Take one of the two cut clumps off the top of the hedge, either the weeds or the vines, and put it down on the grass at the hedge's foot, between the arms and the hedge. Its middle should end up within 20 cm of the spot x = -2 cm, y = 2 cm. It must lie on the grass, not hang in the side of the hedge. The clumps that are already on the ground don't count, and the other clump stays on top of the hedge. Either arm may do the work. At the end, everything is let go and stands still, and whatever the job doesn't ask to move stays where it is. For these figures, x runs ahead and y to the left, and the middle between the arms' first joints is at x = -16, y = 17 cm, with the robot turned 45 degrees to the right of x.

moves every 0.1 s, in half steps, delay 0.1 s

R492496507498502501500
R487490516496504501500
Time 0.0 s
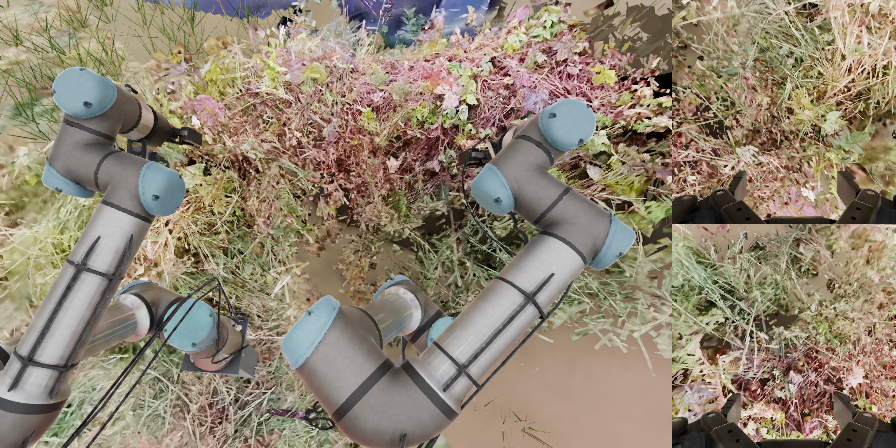C560 R588665383501588548400500503088 L408662394504587548400501507087

R466478541493508503500
R451466562487512505500
R424456593481518505500
R401448617477524507500
R384452639473528508500
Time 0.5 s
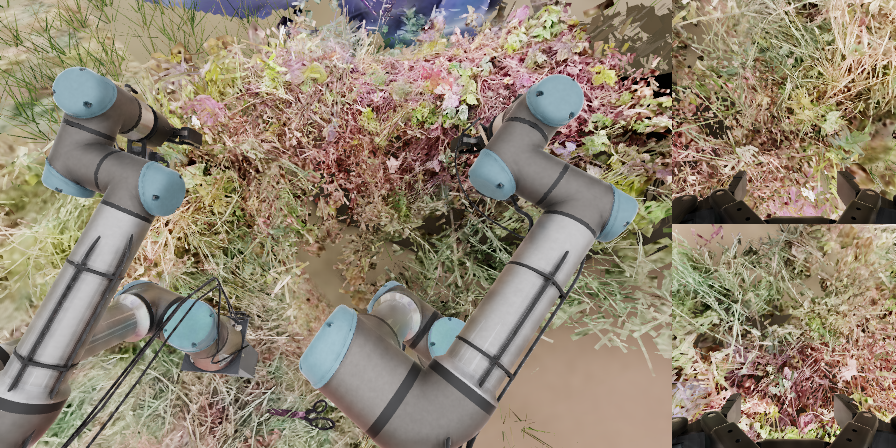C560 R583661390501590543400498508088 L408662394504587548400501507087

R372456652471530509500
R364470659469532510500
R359482663469532510500
R360498659469532510500
R364510655469530510500
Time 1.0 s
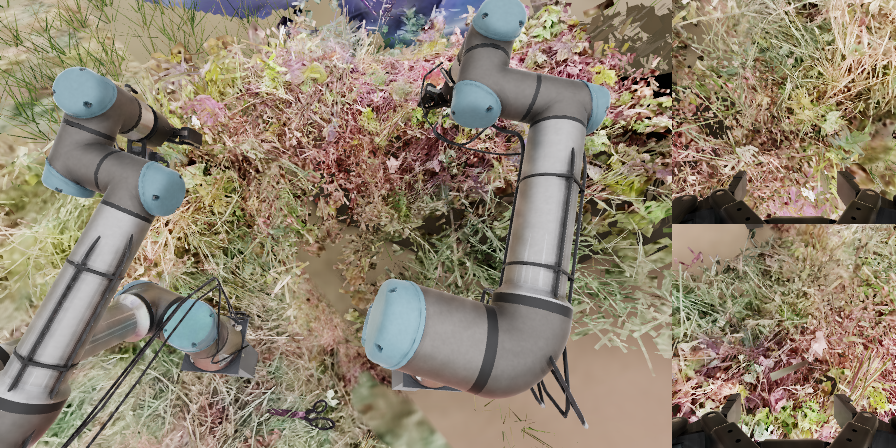C560 R565655412502596528403495523088 L408662394504587548400501507087

R381518636473526508500
R395524617477522507500
R420524588482518505500
R441520565486514503500
R463514542490508502500
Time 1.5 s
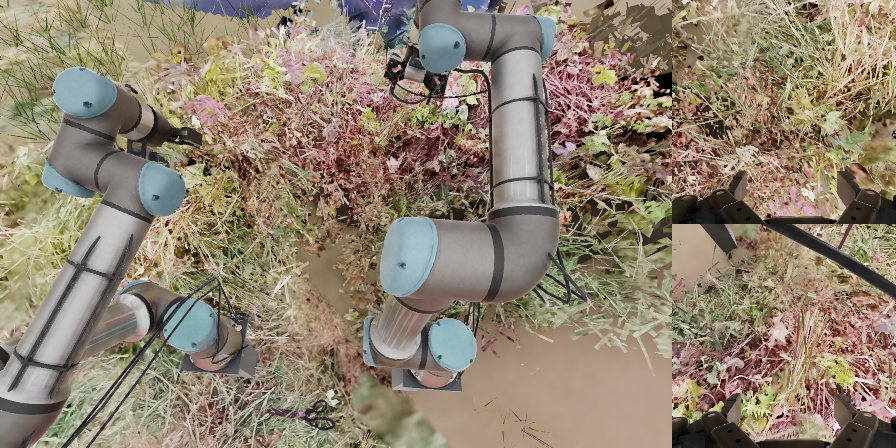C560 R548657432501599515407495537088 L408662394504587548400501507087

R478510526494504500500
R488506513
R494504507
R497502503
hold
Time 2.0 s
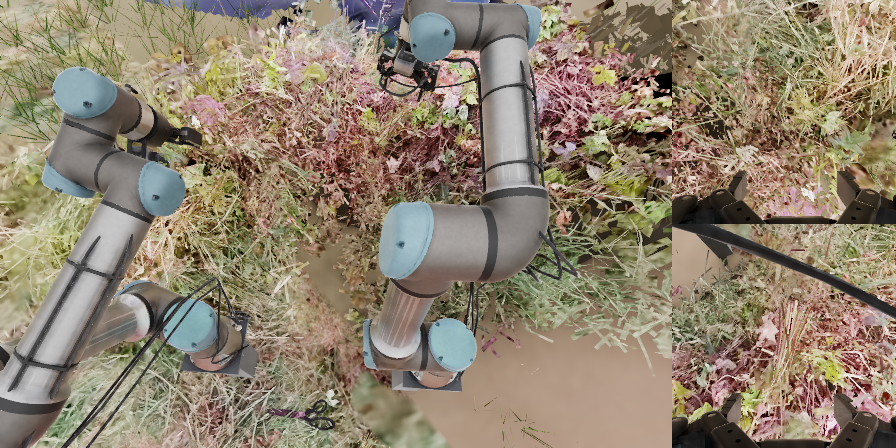C560 R544658436501599512408496539088 L408662394504587548400501507087

hold
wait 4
R500508494500502500500
R497516486498504501500
R492542473490520502500
R489564459482536505500
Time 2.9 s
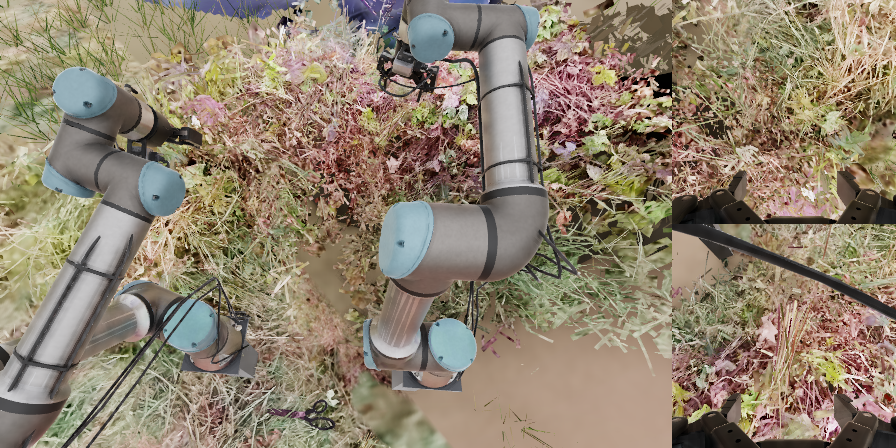C560 R544660435501599511408496540088 L408662394504587548400501507087

R489580461480542503500
R491590465478542504500
R493584477484532504500
R494578485490520502500
R497566493494512502500
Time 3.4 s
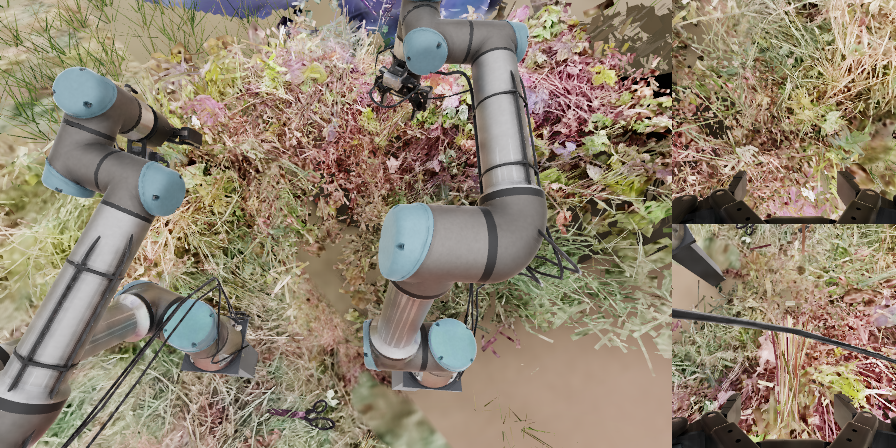C560 R543671430500600502417499556088 L408662394504587548400501507087

R499554496496506501500
R499536498
R499522498
R500510500
R500504500
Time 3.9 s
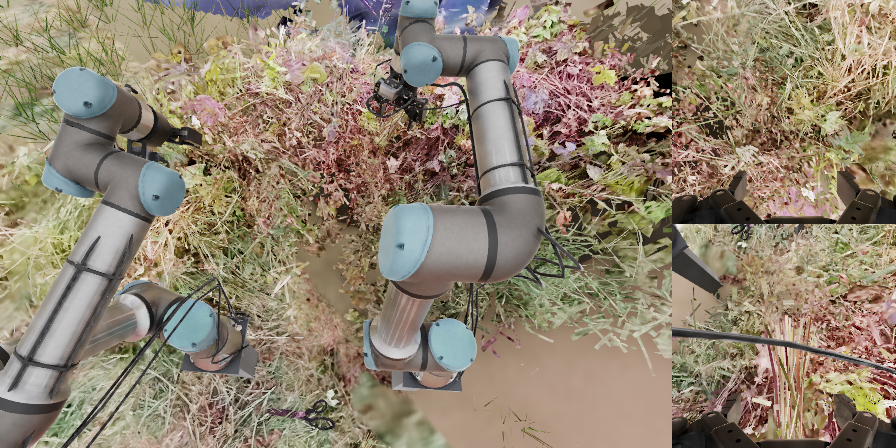C560 R542679430500600500419500559088 L408662394504587548400501507087

hold
hold
hold
R500500500502500499460
R500498500502500499460
R500498500500500500460
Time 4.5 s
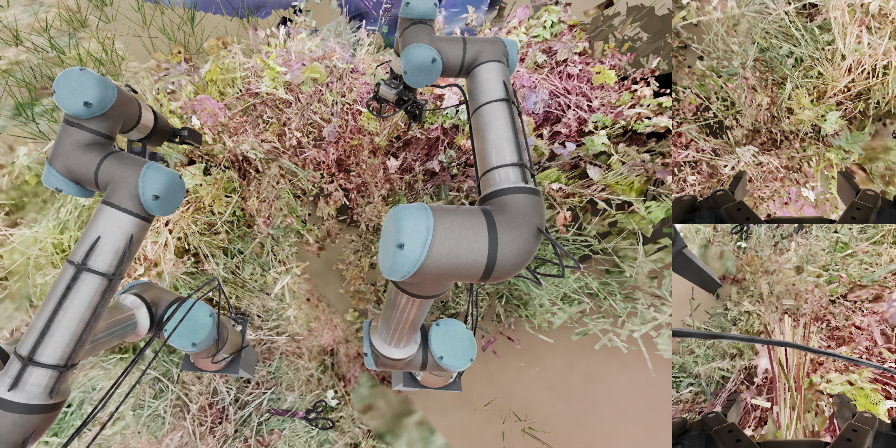C560 R542679430500600500420500559088 L408662394504587548400501507087

hold
R500500500500500500460
R500500500500500500460
R500500500500500500460
R500500500500500500460
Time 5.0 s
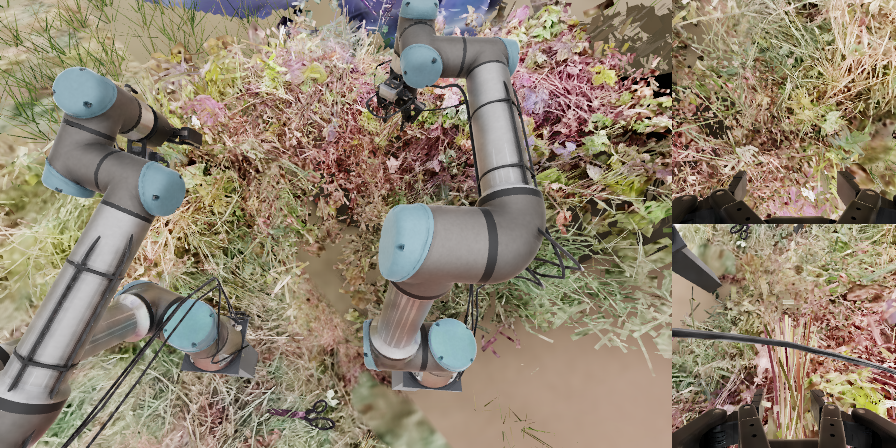C560 R542679430500600500420500560042 L408662394504587548400501507087

R500500500500500500464
R500502500500500500468
R500502500500500500468
R500502500500500500468
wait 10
R500484500
R500470500
R497432493
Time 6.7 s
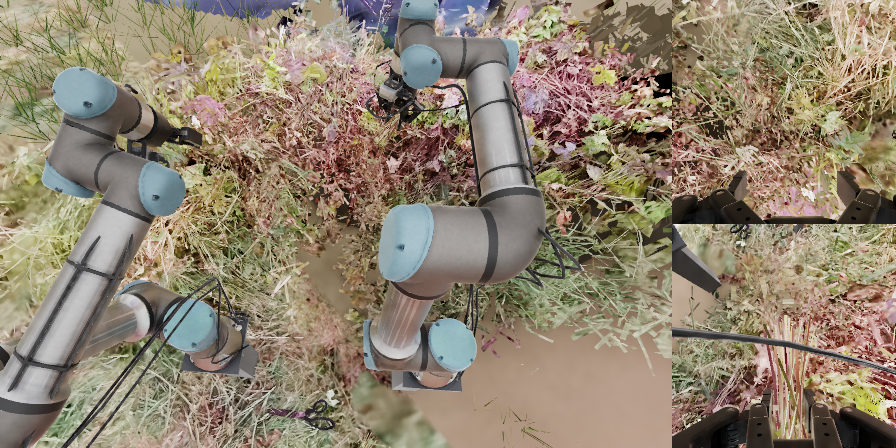C560 R542679430500600500420500560032 L408662394504587548400501507087

R494398485
R480386454502500499490
R467382425506500500490
R450410380515500499490
R434436343525500497490
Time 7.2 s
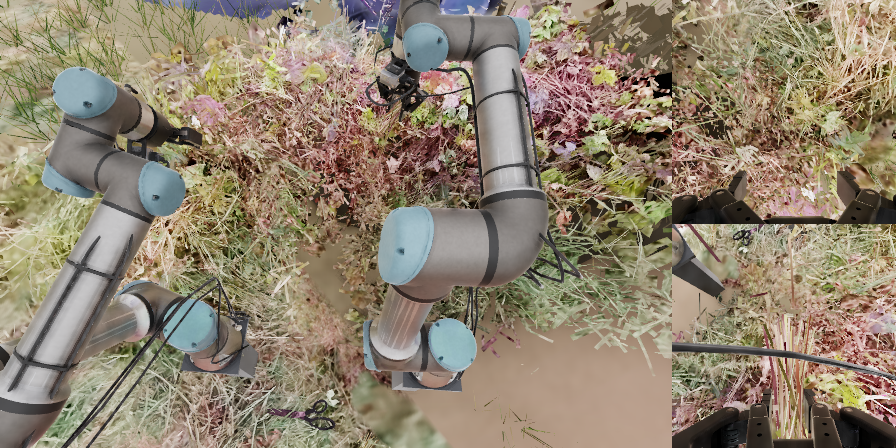C560 R540665425500600501420499560032 L408662394504587548400501507087

R423468317529500497490
R419490306533500498490
R423502317530500499490
R433508335523500500490
R447508373517500500490
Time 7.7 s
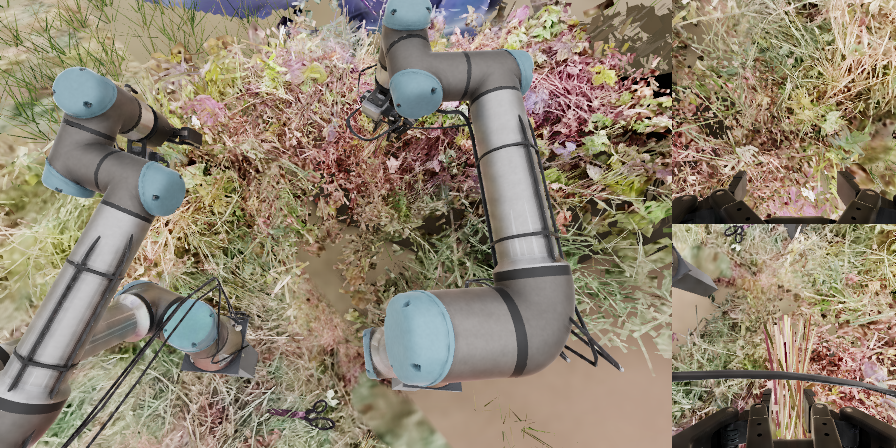C560 R529660400501599515420492559032 L408662394504587548400501507087

R461506404511500500490
R474504439
R486502463
R493500481
R496500491
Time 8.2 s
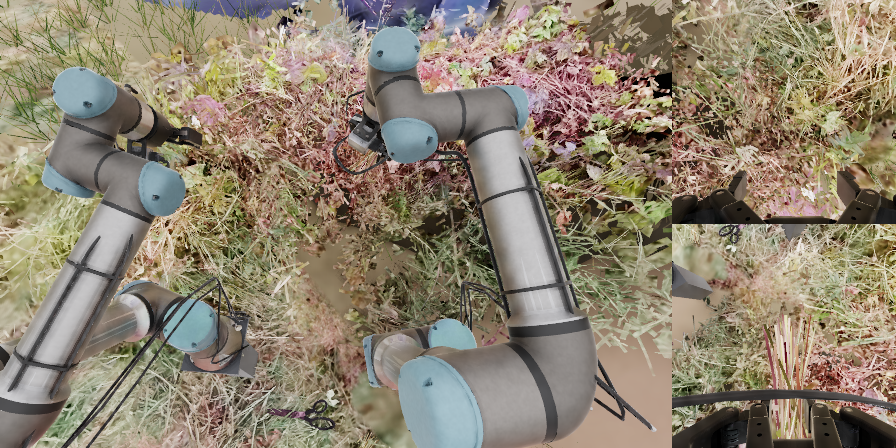C560 R523661386501598521420489558032 L408662394504587548400501507087

R499500496
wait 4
R495506491
R488512481
R472530455
R458548430
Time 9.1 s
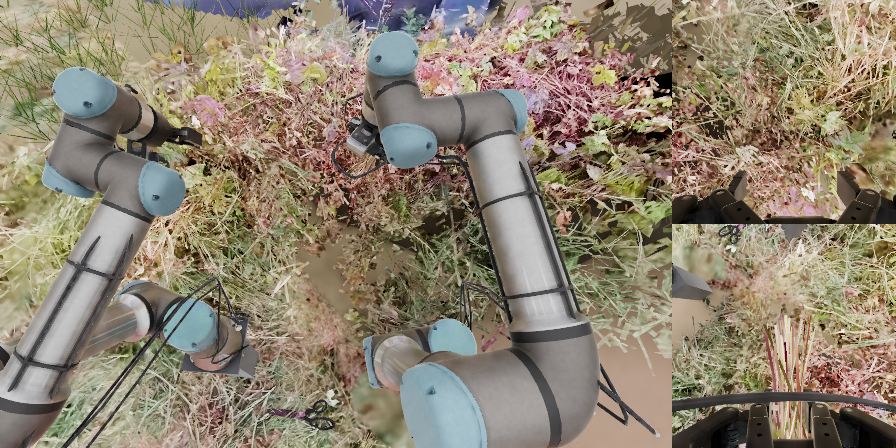C560 R522661384501598521420488558032 L408662394504587548400501507087

R440578401
R430606379
R424634369
R422656365
R427674372
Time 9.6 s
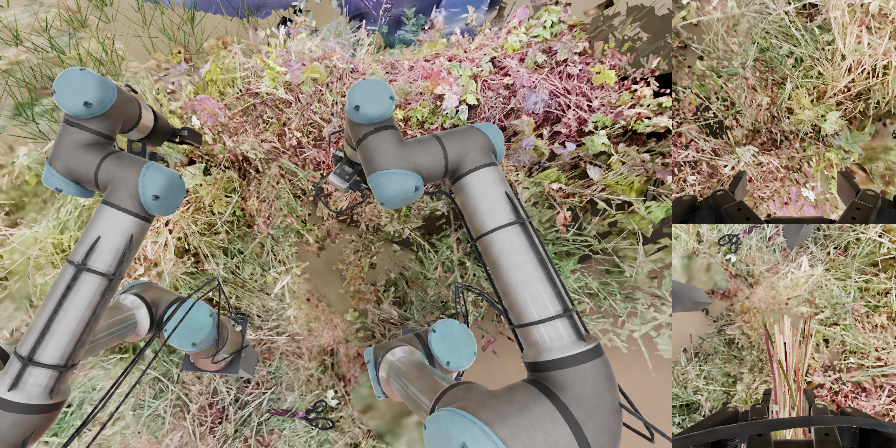C560 R514674369501598521420488558032 L408662394504587548400501507087

R433688380497500499490
R440702394
R449710406
R457718420
R463724431
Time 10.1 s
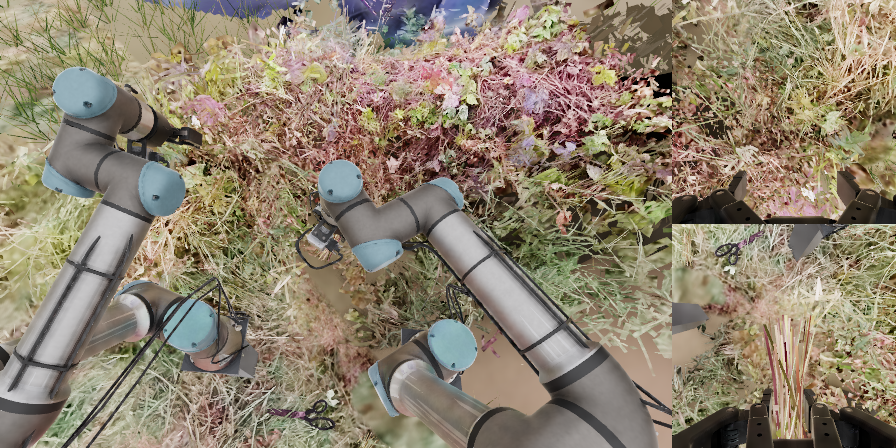C560 R503702352501598520420489558032 L408662394504587548400501507087

R472730444
R478734453
R484736463
R489738470
R493738475
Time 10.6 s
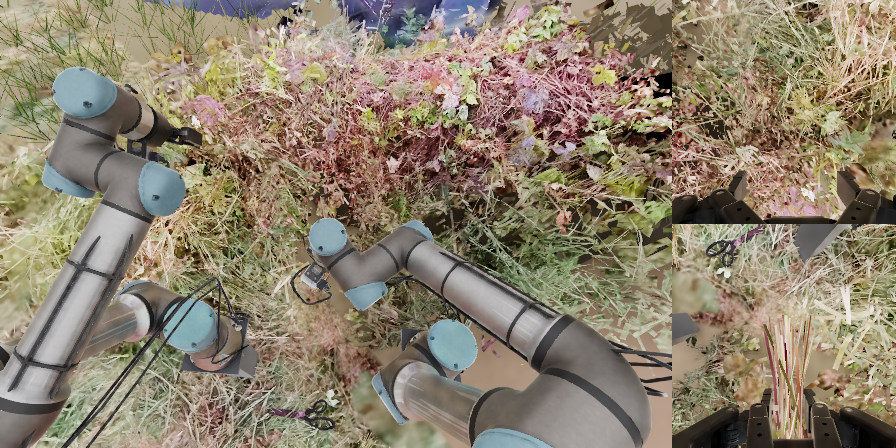C560 R498737345501598520420489558032 L408662394504587548400501507087

R496738478
R497738482
R497738482
R497738482
R499738481
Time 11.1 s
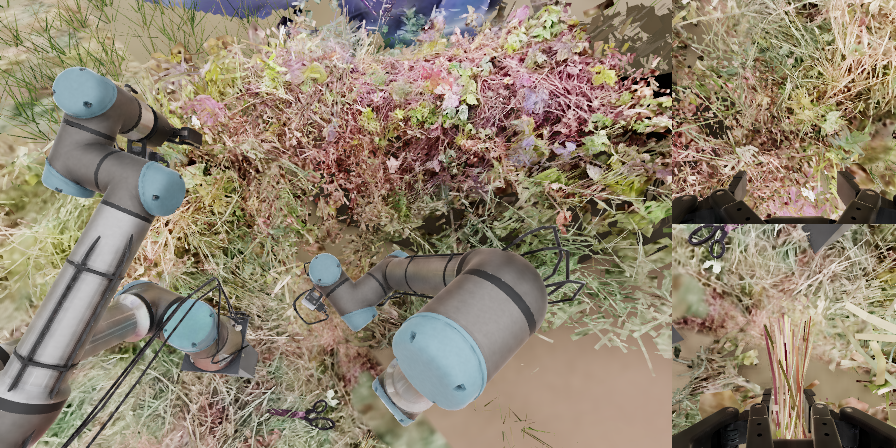C560 R497773342501598520420489558032 L408662394504587548400501507087

R499738481
R499738481
R500730483
R498722484498500501490
R501696485
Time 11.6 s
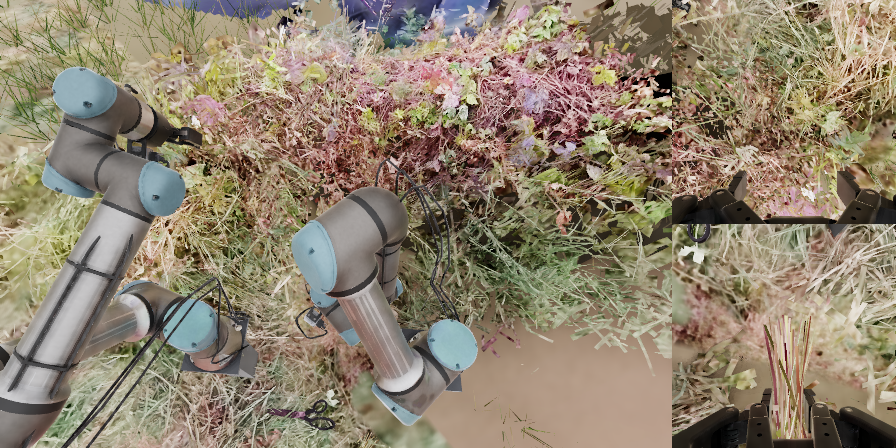C560 R496808340501598520420489558032 L408662394504587548400501507087

R501674485
R501634487
R501600491
R500564494
R500538496
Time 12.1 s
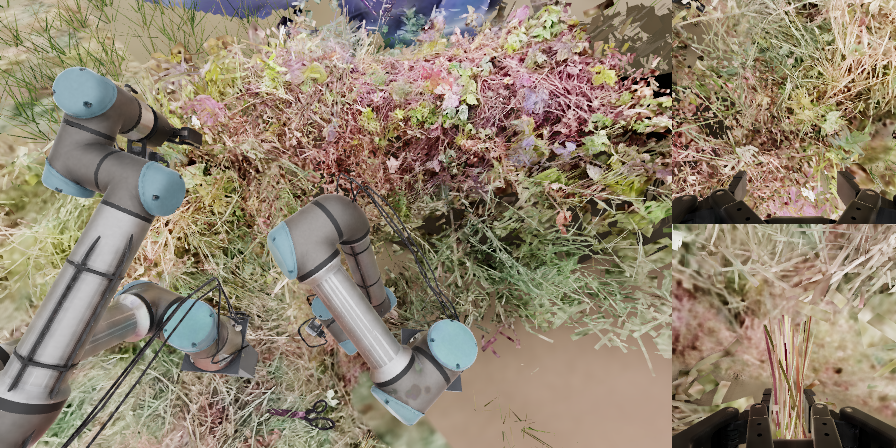C560 R496832339501598520420489559032 L408662394504587548400501507087

R501522497
R501512497
R499506498
R500504500
hold
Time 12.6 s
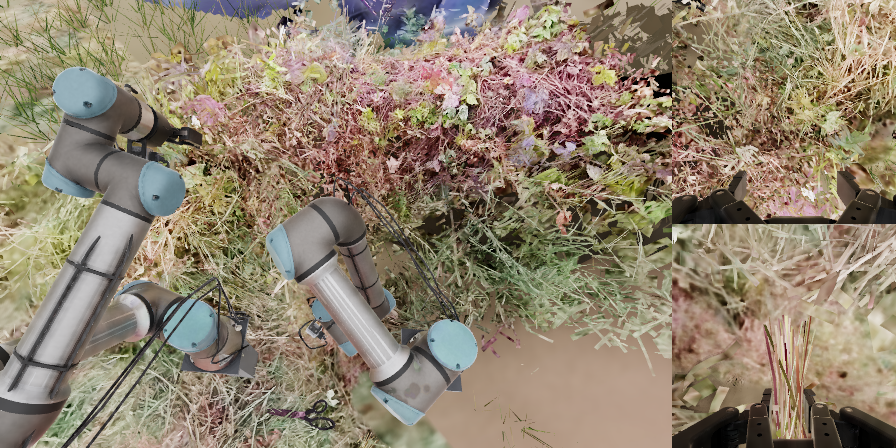C560 R496835339501598520420489559032 L408662394504587548400501507087

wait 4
R500510496
R499520492
R495550482
R491574476501500502490
R490602469500498504490
R490622468
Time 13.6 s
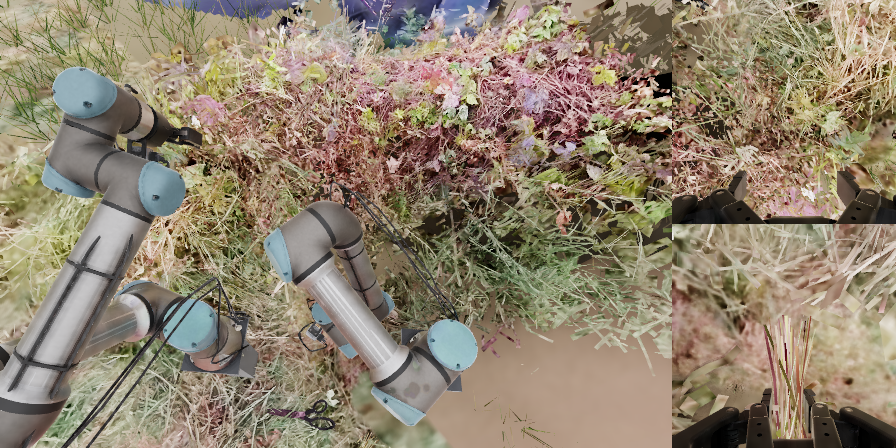C560 R495841337501598519420490559032 L408662394504587548400501507087

R491618471
R493610475
R495590482
R496572489
R497556493
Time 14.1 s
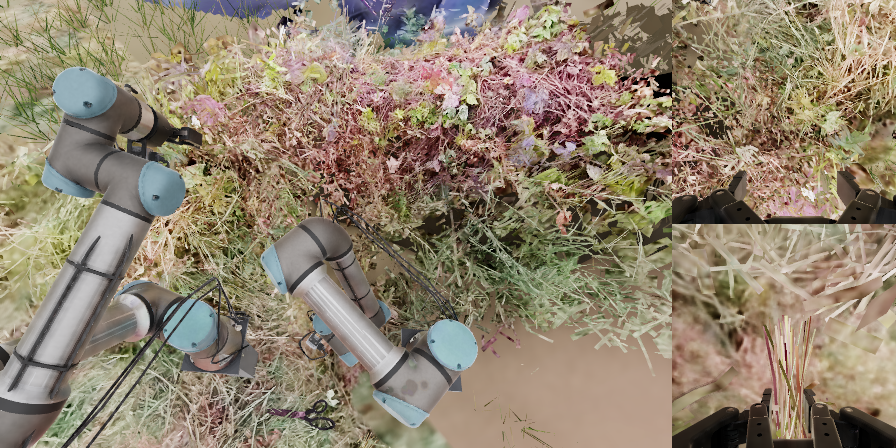C560 R494857333499598519419489558032 L408662394504587548400501507087

R499544496
R499530498
R499518498
R497510499
R498504501
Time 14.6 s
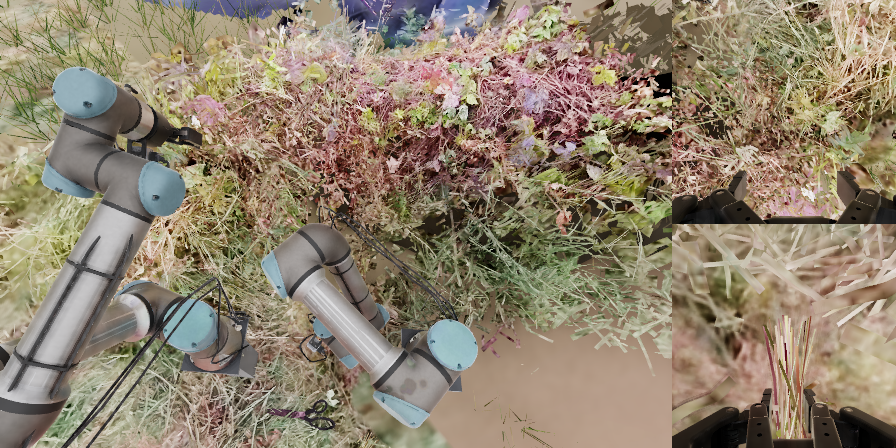C560 R494864332499598519419489558032 L408662394504587548400501507087

hold
hold
hold
R500500500501500502540
R500500500501500502540
R500500500501500502540
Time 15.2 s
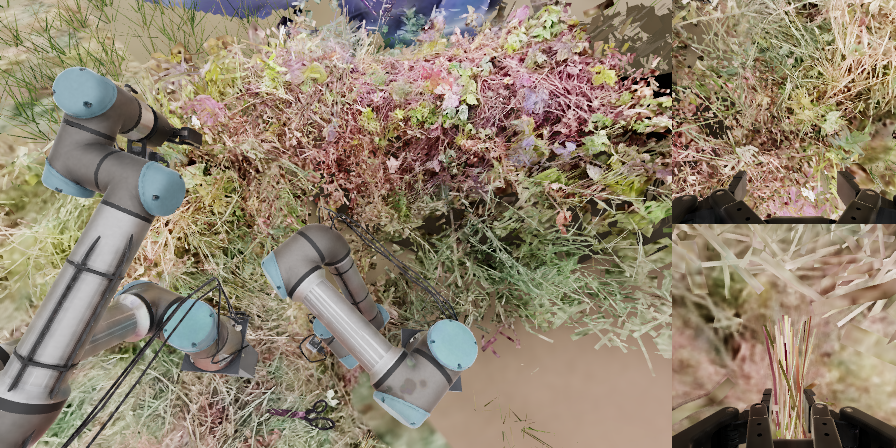C560 R494864332499598519419488558032 L408662394504587548400501507087

R500500500500500500540
R500500500500500500540
R502500499500500500532
R502500499500500500517
R502500499500500500515
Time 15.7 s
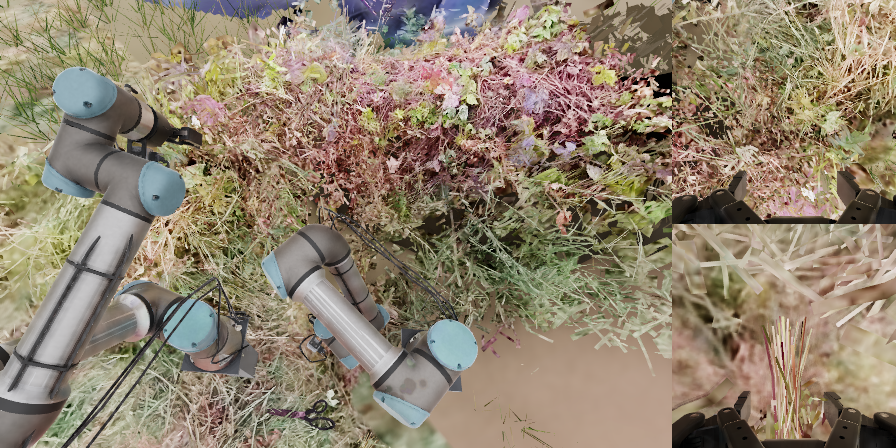C560 R494864332498598519419487558076 L408662394504587548400501507087

R500500500500500500508
hold
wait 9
R500488500
R499476498
R499444498
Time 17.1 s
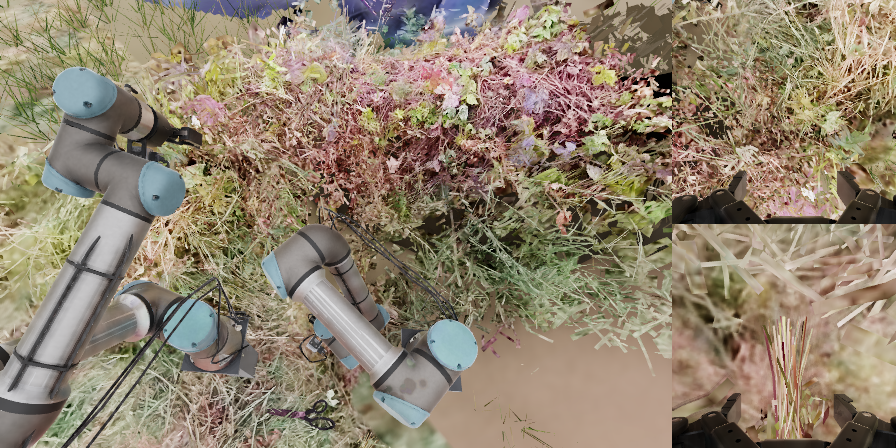C560 R494864332498598519419488558087 L408662394504587548400501507087

R499416496
R496378495
R496350495
R495346493
R498352494
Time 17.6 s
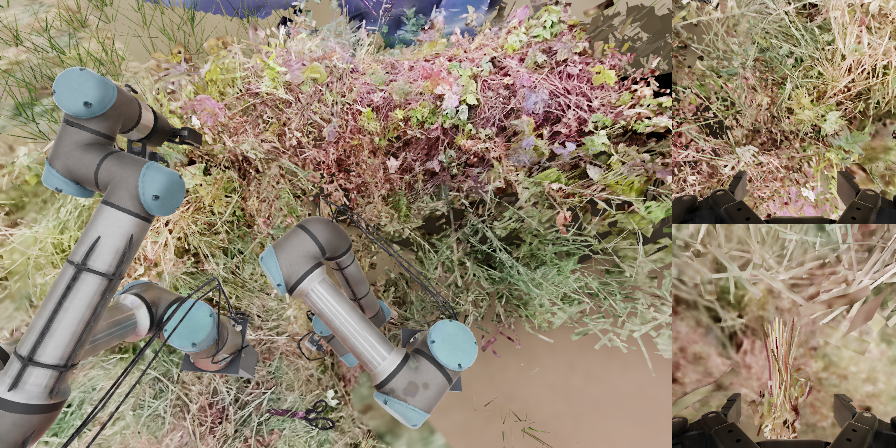C560 R493850332498598519419487558087 L408662394504587548400501507087

R500382494
R500410496
R500442496
R501466497
R501482497
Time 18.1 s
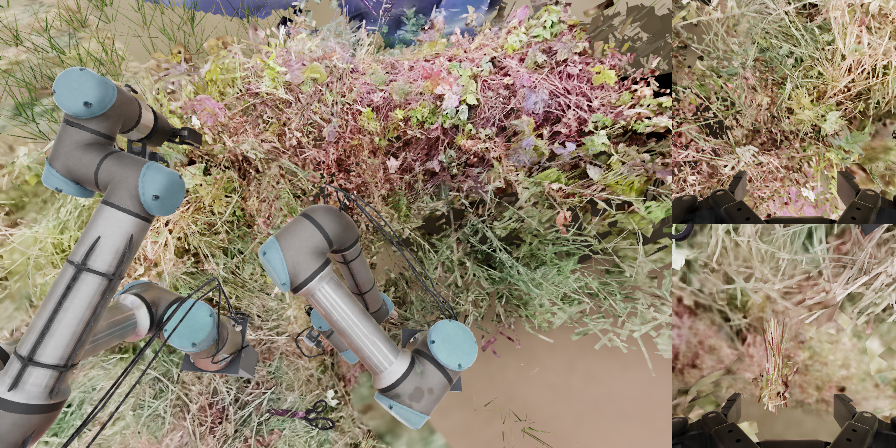C560 R493833331498598519419487558087 L408662394504587548400501507087

R502490499
R502494499
hold
hold
hold
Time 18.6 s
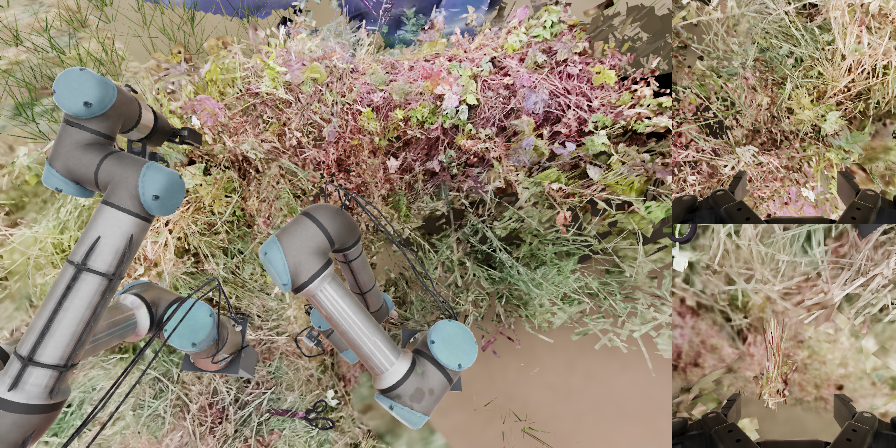C560 R493831331498598519419487558087 L408662394504587548400501507087

hold
hold
hold
hold
hold
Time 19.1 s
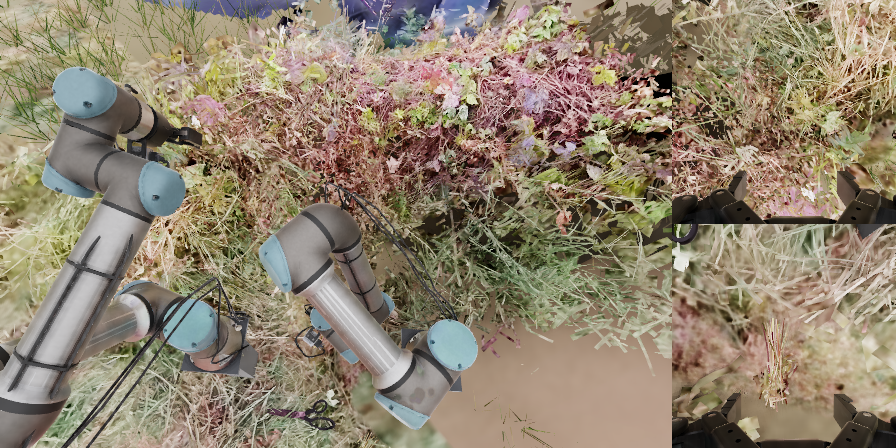C560 R493831331498598519419487558087 L408662394504587548400501507087

hold
hold
hold
hold
hold
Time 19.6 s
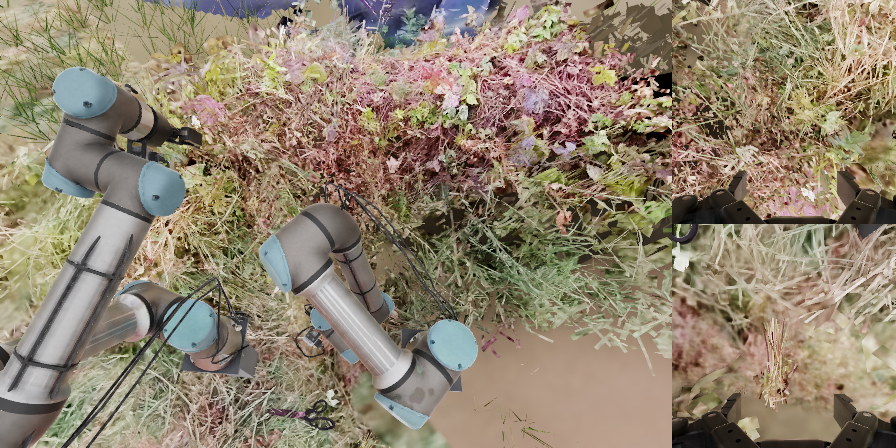C560 R493831331498598519419487558087 L408662394504587548400501507087

hold
hold
hold
hold
hold
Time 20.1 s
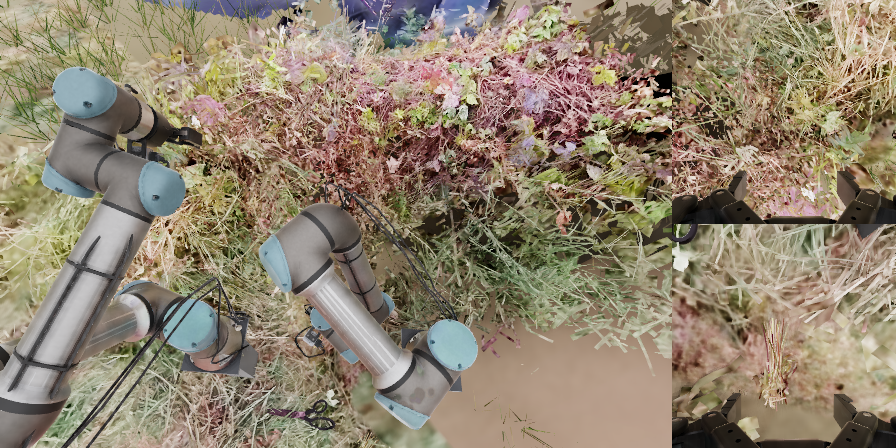C560 R493831331498598519419487558087 L408662394504587548400501507087

done
